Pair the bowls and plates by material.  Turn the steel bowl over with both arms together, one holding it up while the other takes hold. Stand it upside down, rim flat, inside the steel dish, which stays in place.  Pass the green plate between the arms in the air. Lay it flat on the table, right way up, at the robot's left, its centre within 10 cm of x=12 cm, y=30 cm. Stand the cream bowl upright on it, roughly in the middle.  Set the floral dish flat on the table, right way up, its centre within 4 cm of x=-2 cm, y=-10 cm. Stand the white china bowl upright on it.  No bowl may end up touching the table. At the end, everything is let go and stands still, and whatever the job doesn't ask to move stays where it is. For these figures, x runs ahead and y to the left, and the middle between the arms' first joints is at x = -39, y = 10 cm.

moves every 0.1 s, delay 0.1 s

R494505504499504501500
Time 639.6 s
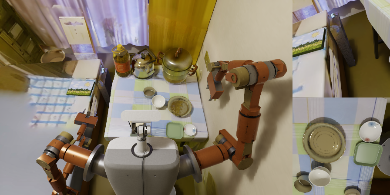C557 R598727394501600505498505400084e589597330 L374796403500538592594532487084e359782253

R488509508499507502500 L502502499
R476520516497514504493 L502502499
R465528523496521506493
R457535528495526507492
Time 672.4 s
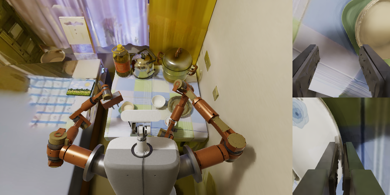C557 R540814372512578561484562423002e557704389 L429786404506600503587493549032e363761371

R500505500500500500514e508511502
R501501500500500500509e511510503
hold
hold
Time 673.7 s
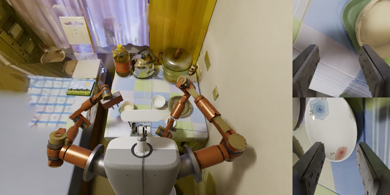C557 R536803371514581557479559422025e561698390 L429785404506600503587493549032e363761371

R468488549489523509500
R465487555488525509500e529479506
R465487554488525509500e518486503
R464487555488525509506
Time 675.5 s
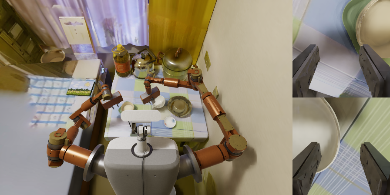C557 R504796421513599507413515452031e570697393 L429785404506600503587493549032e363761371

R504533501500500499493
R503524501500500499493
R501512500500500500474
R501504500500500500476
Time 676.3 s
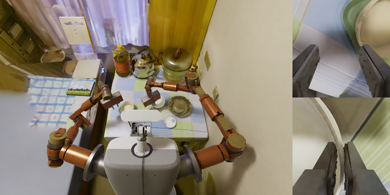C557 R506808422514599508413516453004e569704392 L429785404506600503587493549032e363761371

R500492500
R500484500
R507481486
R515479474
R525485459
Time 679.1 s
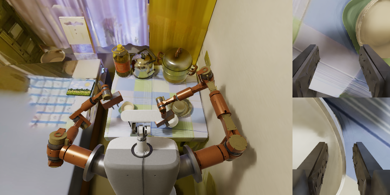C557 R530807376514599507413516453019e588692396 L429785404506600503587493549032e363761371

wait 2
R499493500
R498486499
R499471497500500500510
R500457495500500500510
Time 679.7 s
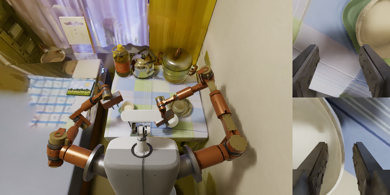C557 R529801375514599508414516452025e589687395 L429785404506600503587493549032e363761371

R509455491500500500507
R518458487e516459495
R516471491e513467495
R509482495
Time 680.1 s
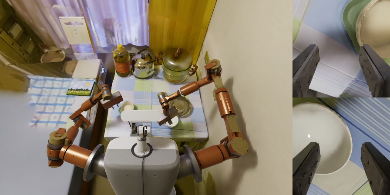C557 R533785371514599507414516452032e592676394 L429785404506600503587493549032e363761371

R504492497
R501497500
hold
hold
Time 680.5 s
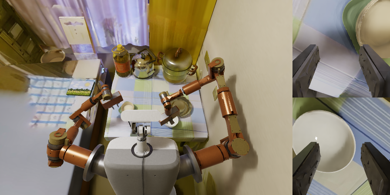C557 R535782370514599507414516451032e594672394 L429785404506600503587493549032e363761371

hold
hold
hold
hold
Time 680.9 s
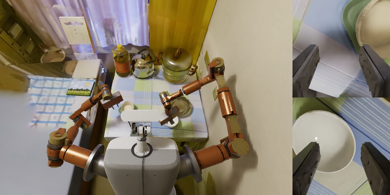C557 R535782370514599507414516451032e594672394 L429785404506600503587493549032e363761371

hold
hold
hold
hold
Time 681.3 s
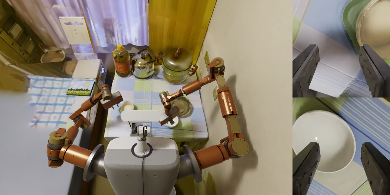C557 R535782370514599507414516451032e594672394 L429785404506600503587493549032e363761371

hold
hold
hold
hold
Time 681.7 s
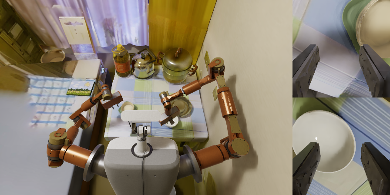C557 R535782370514599507414516451032e594672394 L429785404506600503587493549032e363761371

done
